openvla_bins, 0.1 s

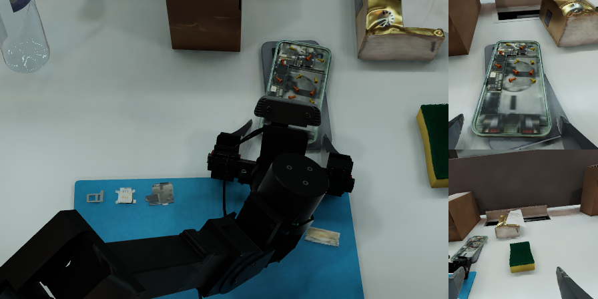R 287 107 729, 1 -87 50, 99 7 10, 85. L 76 -17 966, 17 -60 78, 98 18 -7, 85. Camera 860, 2 -47 -88

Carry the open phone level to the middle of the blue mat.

128 128 128 128 128 128 255 128 128 128 128 128 128 255
